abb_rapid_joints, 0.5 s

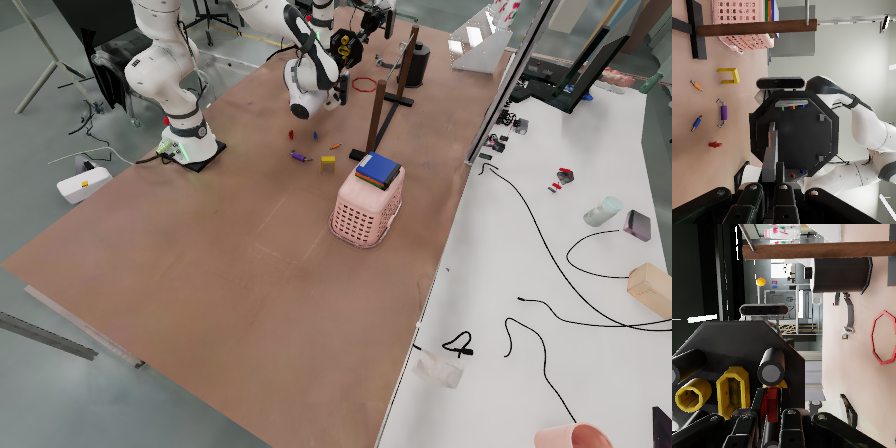R joints 5 18 26 -137 114 108 -70, 372 -32 255, -3 100 2, 0 3 -100, 17. L joints -6 -2 -15 -151 -105 106 60, 369 144 289, 3 -99 -10, 0 -10 99, 6. Camera 861 -1149 871, -22 54 -81, 89 44 6
T_ROB_R: MoveAbsJ [5.4,18.3,26.3,-137.2,113.9,107.6,-70.1], vmax, fine, tool0;
T_ROB_R: g_MoveTo 17.4;
T_ROB_L: MoveAbsJ [-5.8,-1.7,-15.3,-150.9,-105.3,106.0,60.3], vmax, fine, tool0;
T_ROB_L: g_MoveTo 6.3;

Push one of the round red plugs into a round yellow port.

T_ROB_R: MoveAbsJ [2.3,14.5,23.9,-141.8,109.4,104.5,-69.4], vmax, fine, tool0;
T_ROB_R: g_MoveTo 18.9;
T_ROB_L: MoveAbsJ [-5.8,-1.6,-15.4,-150.8,-105.4,106.1,60.2], vmax, fine, tool0;
T_ROB_L: g_MoveTo 0.1;
